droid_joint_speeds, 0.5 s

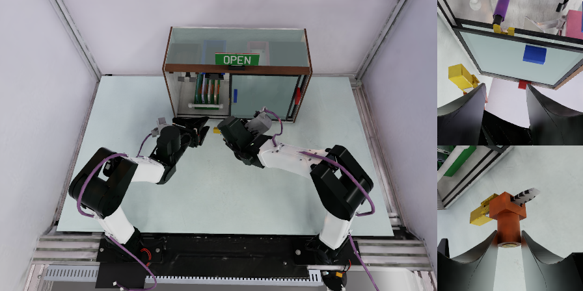R joints 46 103 66 -10 34 76, 368 -18 106, 79 1 -61, -41 -72 -56, 23. L joints -27 98 34 51 -4 -95, 400 78 141, 90 -37 -21, 22 -2 98, 43. Camera -169 6 955, 51 2 -86, 2 -100 -2

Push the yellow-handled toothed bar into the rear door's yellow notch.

[0.08, 0.02, -0.01, 0.08, 0.04, -0.02, 1.00, 0.00, 0.00, 0.00, 0.00, 0.00, 0.00, 0.49]
